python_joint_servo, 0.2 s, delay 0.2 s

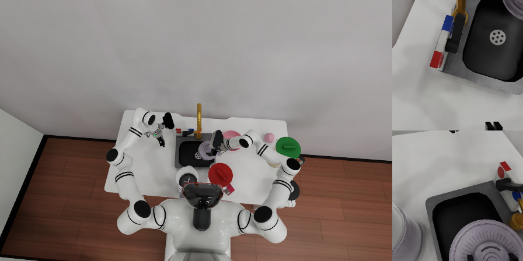R joints 57 80 49 80 -90 57 -31, 391 -42 184, 14 48 -87, 97 -24 3, 50. L joints -60 -77 -67 -60 105 -93 42, 413 235 213, 3 -8 -100, -94 -34 0, 4. Camera -23 16 1345, 42 2 -91, 5 -100 0
right.servo_j([1.003, 1.400, 0.851, 1.399, -1.576, 0.993, -0.545])
right.gripper.move(0.050)
left.servo_j([-1.050, -1.350, -1.177, -1.052, 1.824, -1.632, 0.734])
left.gripper.move(0.004)

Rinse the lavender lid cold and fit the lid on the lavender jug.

right.servo_j([1.033, 1.431, 0.854, 1.369, -1.572, 0.986, -0.522])
right.gripper.move(0.010)
